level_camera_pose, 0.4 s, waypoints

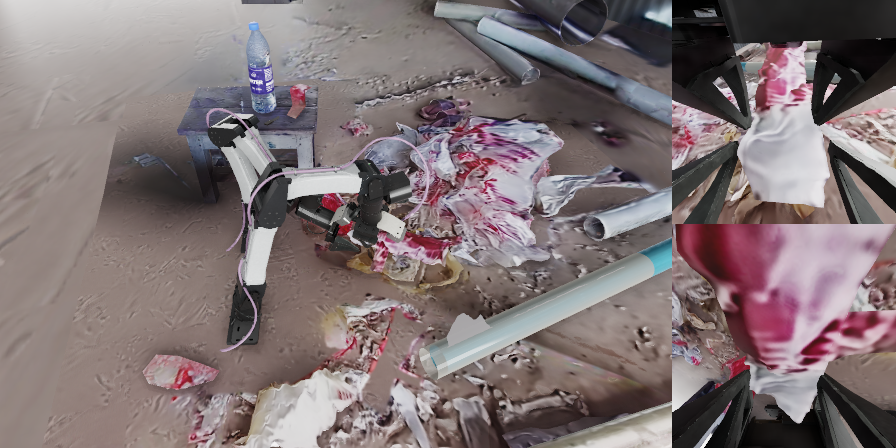R 94 896 949, 5 97 25, -36 25 -90, 65. L 66 913 965, 90 32 -29, -38 27 -88, 89. Camera 1075, 0 67 74, 100 1 0
R523724487505597525464525410065 L516728491590532471462527412089

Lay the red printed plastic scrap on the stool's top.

R523724487505597525464525410054 L517728491590532470461527412089
